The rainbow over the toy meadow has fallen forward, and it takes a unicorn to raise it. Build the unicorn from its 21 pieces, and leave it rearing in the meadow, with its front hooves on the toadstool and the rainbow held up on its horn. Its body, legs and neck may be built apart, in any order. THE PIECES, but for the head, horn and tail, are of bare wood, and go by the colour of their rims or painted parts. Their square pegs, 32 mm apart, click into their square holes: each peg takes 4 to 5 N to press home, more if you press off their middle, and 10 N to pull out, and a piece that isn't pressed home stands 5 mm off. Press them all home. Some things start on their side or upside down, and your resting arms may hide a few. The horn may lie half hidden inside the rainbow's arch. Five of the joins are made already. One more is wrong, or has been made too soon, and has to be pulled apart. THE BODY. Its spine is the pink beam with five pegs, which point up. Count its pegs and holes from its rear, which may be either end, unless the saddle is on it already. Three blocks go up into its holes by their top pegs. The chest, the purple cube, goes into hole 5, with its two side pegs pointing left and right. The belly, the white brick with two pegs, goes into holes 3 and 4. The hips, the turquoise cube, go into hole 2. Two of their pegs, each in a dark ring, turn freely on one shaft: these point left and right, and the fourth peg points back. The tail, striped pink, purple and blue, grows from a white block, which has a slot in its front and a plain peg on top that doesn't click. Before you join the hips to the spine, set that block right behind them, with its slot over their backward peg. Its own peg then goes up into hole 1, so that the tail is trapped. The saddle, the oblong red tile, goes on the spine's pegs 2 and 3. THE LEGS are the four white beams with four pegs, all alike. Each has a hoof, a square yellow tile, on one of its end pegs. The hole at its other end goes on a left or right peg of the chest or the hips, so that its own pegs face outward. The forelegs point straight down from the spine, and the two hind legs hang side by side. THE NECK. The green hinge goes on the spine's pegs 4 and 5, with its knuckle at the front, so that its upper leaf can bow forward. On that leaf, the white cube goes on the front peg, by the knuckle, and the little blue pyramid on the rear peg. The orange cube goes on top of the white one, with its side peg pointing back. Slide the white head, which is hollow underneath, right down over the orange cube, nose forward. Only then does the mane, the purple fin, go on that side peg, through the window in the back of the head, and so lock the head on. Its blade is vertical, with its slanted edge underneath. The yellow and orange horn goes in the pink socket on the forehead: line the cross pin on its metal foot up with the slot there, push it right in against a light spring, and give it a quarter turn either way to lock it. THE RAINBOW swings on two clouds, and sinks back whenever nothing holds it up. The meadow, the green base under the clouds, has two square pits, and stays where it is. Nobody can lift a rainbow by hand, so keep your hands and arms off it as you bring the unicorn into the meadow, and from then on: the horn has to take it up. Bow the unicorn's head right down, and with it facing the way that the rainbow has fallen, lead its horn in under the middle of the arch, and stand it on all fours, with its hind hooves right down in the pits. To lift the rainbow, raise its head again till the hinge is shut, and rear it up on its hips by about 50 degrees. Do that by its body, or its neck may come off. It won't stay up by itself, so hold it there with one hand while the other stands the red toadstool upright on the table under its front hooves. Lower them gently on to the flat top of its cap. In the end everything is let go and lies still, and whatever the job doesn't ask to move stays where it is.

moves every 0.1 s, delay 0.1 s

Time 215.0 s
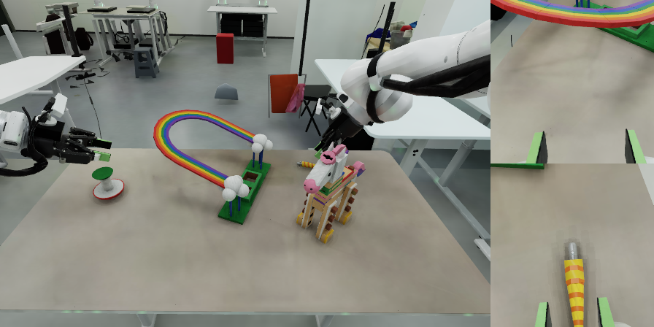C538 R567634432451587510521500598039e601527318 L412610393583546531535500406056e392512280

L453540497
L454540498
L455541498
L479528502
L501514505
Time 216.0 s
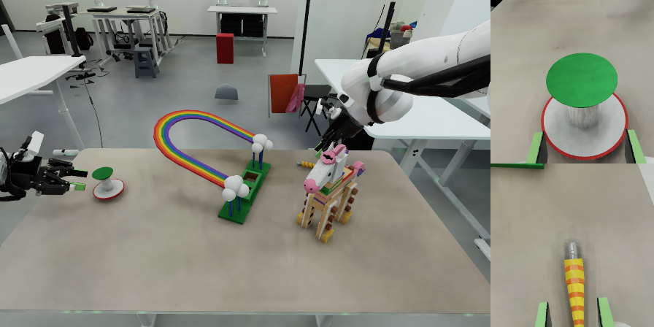C538 R567634432451586510521500598039e601527318 L390633392584545530534500406056e386520302

hold
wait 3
R492512502
R484525504
R481531506
R485526506
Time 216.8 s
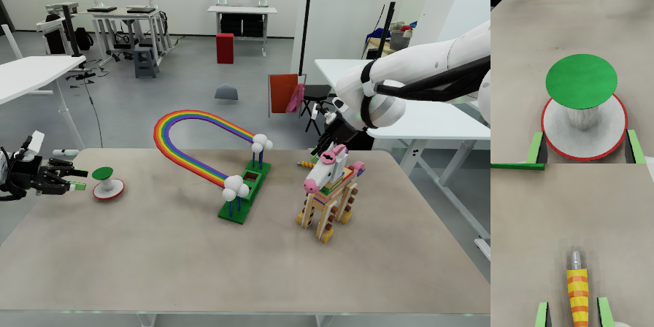C538 R564638432451586510521501598039e600529320 L390633392584546530534500406056e386520302

R492513504
R495509503
R497505502
R498502502
hold
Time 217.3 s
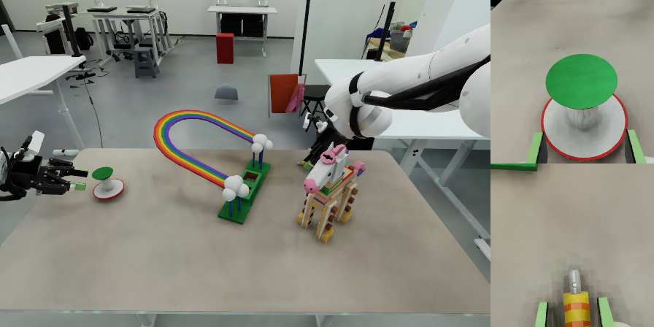C538 R559647433451587510521501598039e599533324 L390633392584546530534500406056e386520302

hold
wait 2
R500500501501500500461
R500500501500500500461
R500501500500500500464
R500501500500500500474
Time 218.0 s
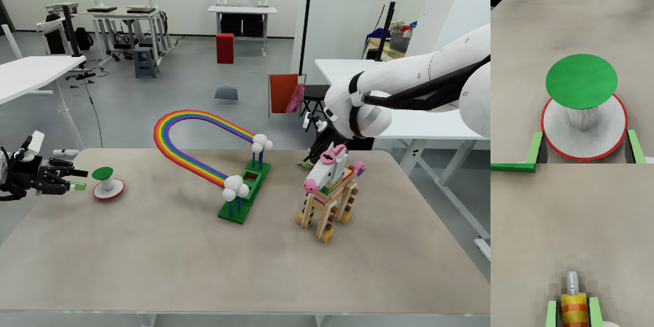C538 R559647433451586510521500598022e599532324 L390633392584546530534500406056e386520302

R500500500500500500481
R500500500500500500481
R500489500500500500481
R500479500
R500459495499502496490
R500448490497504491490
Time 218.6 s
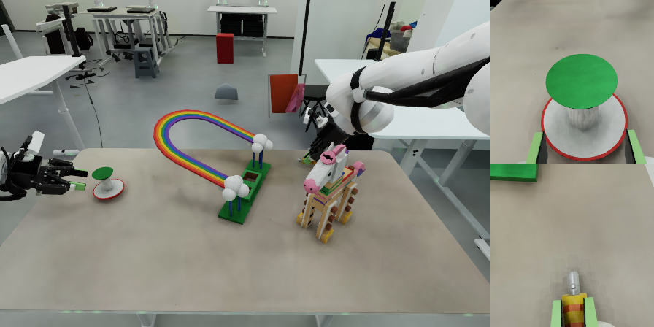C538 R559641434451587511521500598019e598530321 L390633392584546530534500406056e386520302

R497442482495508483490
R496443477494511479490
R497445476494513476490
R498444477494513477490
R499442479494512477490
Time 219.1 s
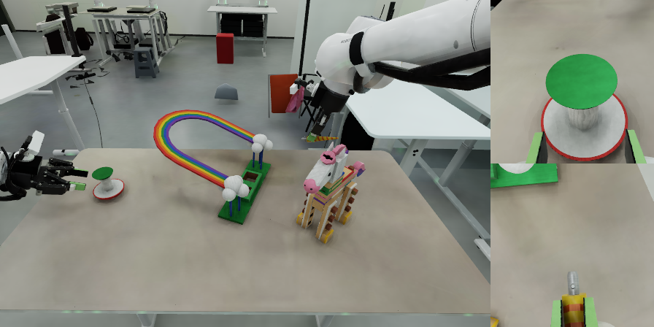C538 R557611424483598509538498593019e594520306 L390633392584546530534500406056e386520302

R498442479494512477490
R498442479494513477490
R497442479494513477490
R495448474494513476490
R493453467494513476490
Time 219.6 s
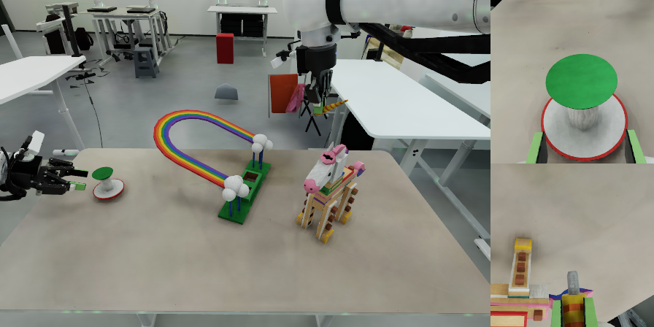C538 R556581412524597498555488582019e586522305 L390633392584546530534500406056e386520302

R489470455494513476490
R488482448494513476490
R487494443494512477490
R485496441494512478490
R486497440495512478490
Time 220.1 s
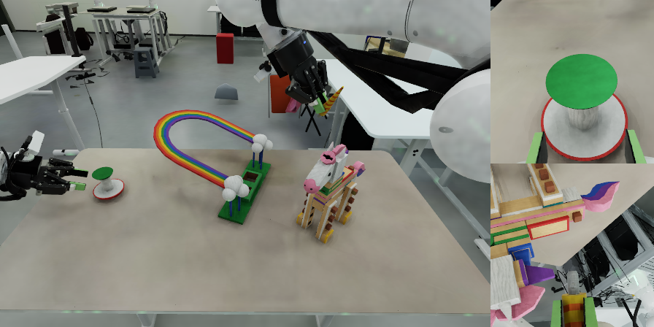C538 R549571386560577478564471571019e572530309 L390633392584546530534500406056e386520302

R486497440495512478490
R485497440495512478490
R486497440495513478490
R492503463496508486490
R498508484498504494490
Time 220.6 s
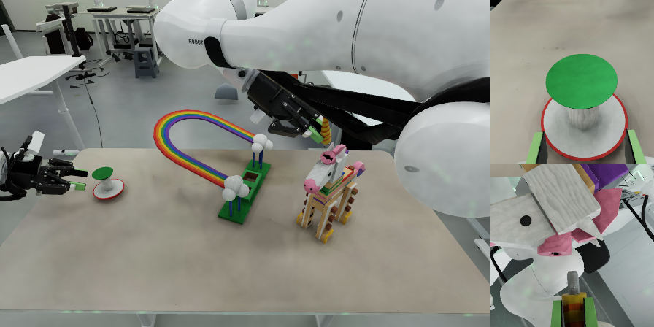C538 R542570356578546457563452561019e562534307 L390633392584546530534500406056e386520302

R504504498
R502500498
R499499499
hold
hold
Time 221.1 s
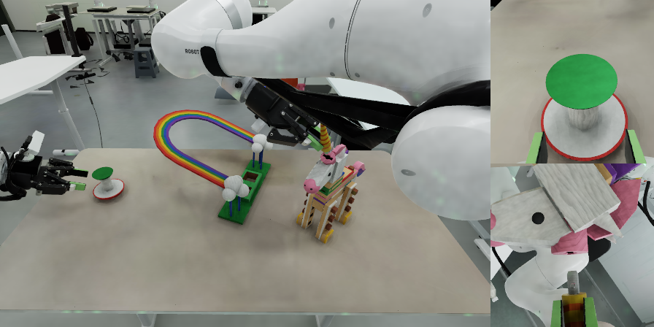C538 R542571354578544455563450560019e561535307 L390633392584546530534500406056e386520302

hold
R502504500501500499490
R503509502
R503509502
R503505501
R503504502
R504507503
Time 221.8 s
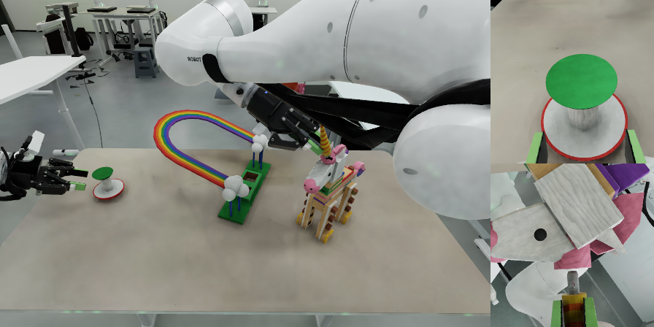C538 R543575354578543455562449559019e561534307 L390633392584546530534500406056e386520302

R503506502
R501502501
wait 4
R501502500
R501504501
R502506502
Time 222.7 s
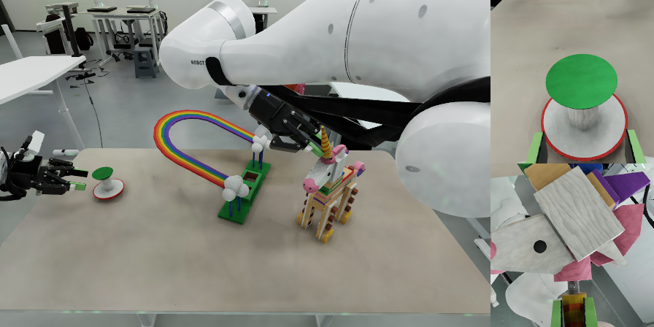C538 R544577355578543455562449559019e562534307 L390633392584546530534500406056e386520302

R502506503
R503506503
R502506503
R502505503
R501503502
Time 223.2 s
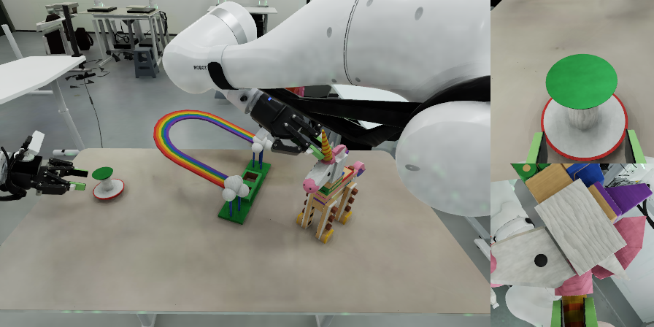C538 R545579356578543455562449559019e562534307 L390633392584546530534500406056e386520302

R501503502
R501503502
R501503502
R500503502
R500503502
R500503502
R500503502
R500503502
R500503502
R500503502
R500503502
R500503501502503501490
R500502501503506502490
R500503501505511505490
R499503501506514506490
R499503501507517508490
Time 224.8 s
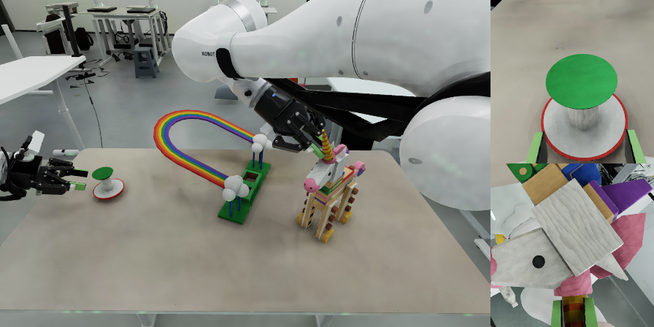C538 R546579356571548449570448549019e565532307 L390633392584546530534500406056e386520302

R499503500508518508490
R499503500508519509490
R499503499508519508490
R499503499508520508490
R499503499509519508490
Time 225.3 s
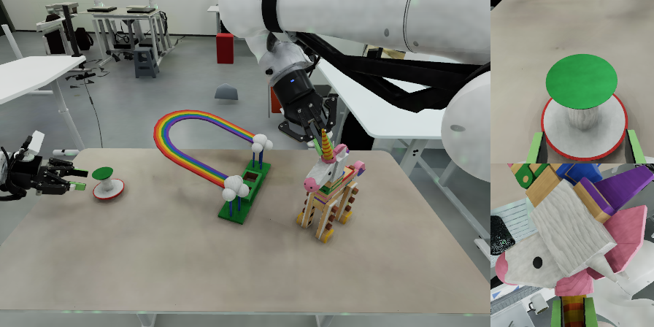C538 R545579357544565438588455515019e575526305 L390633392584546530534500406056e386520302

R500503499509519508490
R500502499508519508490
R499502499508519508490
R499502499508519508490
R499502498509519508490
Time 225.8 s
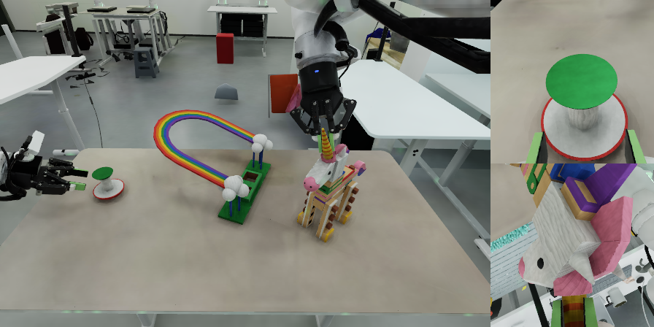C538 R546579357514578439592467480019e587517296 L390633392584546530534500406056e386520302

R500502497508519508490
R500502497508519508490
R500502497508518508490
R499502498508518508490
R499502498508519508490
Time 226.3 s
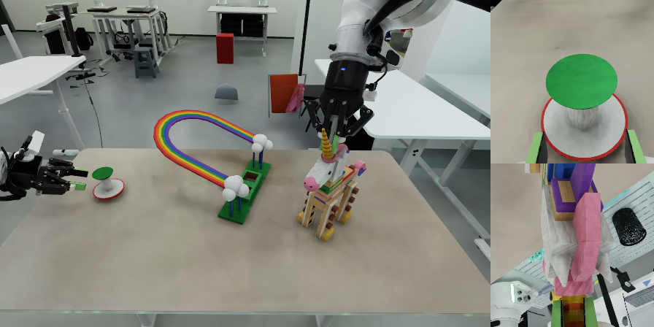C538 R545579357480587454580488442019e604510278 L390633392584546530534500406056e386520302

R499502498507515506490
R500502497505510505490
R499502498502504502490
R500501499
hold
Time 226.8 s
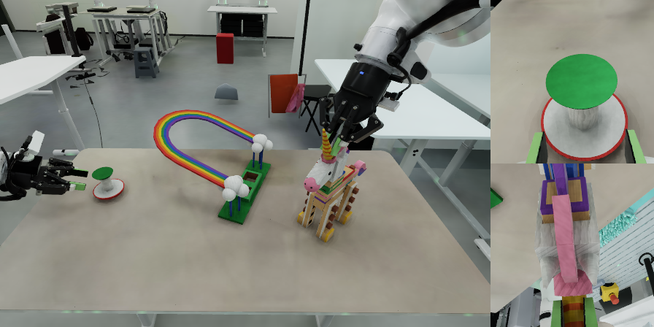C538 R545579357464588468567501426019e613510266 L390633392584546530534500406056e386520302

hold
hold
hold
hold
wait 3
R501501500500500499522
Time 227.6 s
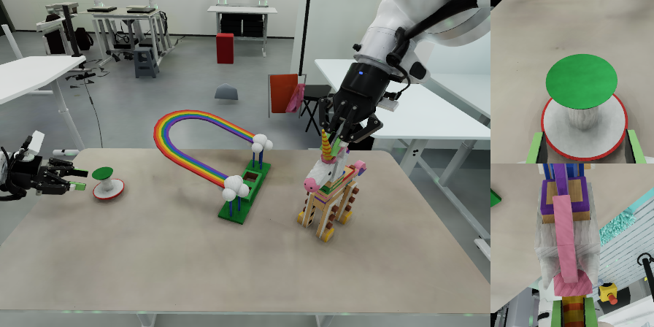C538 R545579356464588467568500426019e613510266 L390633392584546530534500406056e386520302

R501501500500500499522
R500501500500500500522
R497497500500500501513
R502488503
R506480506
